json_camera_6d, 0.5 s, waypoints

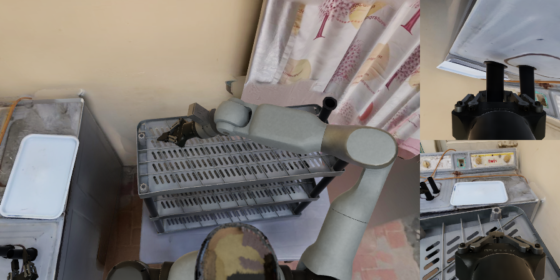R -166 -2 1079, -77 19 61, 13 -88 45, 0. L -636 380 1111, -42 -67 62, -86 50 -4, 31. Camera 1510, 2 -45 -89
{"right": {"position": [-0.166, -0.002, 1.079], "rotation": [-0.622, -0.425, -0.657, 0.130, -0.884, 0.449], "gripper": 0.000}, "left": {"position": [-0.636, 0.380, 1.111], "rotation": [0.278, 0.550, 0.787, -0.865, 0.501, -0.044], "gripper": 0.031}}

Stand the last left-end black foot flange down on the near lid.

{"right": {"position": [-0.166, -0.002, 1.079], "rotation": [-0.623, -0.430, -0.654, 0.129, -0.880, 0.456], "gripper": 0.000}, "left": {"position": [-0.637, 0.383, 1.118], "rotation": [0.276, 0.552, 0.787, -0.866, 0.498, -0.046], "gripper": 0.000}}
